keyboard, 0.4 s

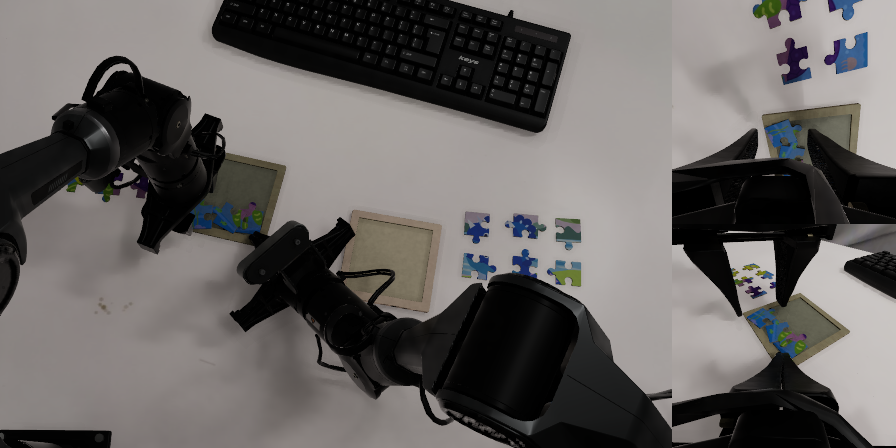R -96 838 266, -59 50 64, 74 0 68, 0. L -176 822 308, -1 100 -3, 38 3 92, 52. Camera 852, -1 94 33, 100 1 0

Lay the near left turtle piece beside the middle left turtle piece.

L> f13 s2 k1 e1 j1
